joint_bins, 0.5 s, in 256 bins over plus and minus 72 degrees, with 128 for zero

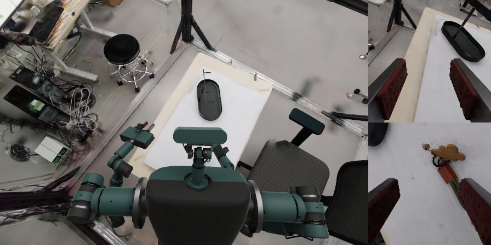R joints 132 -111 30 115 -37 -104 -80, 263 -124 108, 50 11 -86, -73 -48 -48, 48. L joints -111 -90 149 -159 35 78 -17, 366 243 211, 78 -42 -47, -33 -91 27, 36. Camera 49 35 1185, 33 2 -95, 3 -100 -1

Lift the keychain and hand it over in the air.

151 122 132 108 150 105 89 164 128 128 128 128 128 128 128 104
